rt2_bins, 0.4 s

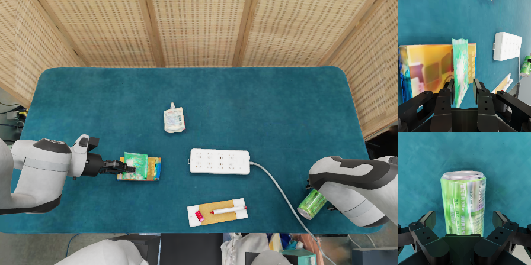R 255 -422 34, -9 9 -99, -70 -71 -1, 85. L 298 258 66, 5 -74 -67, 4 -67 74, 27. Camera 146 -6 854, 37 3 -93, 7 -100 0

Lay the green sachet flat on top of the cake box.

0 128 128 128 128 128 128 0 127 153 125 128 127 127 158
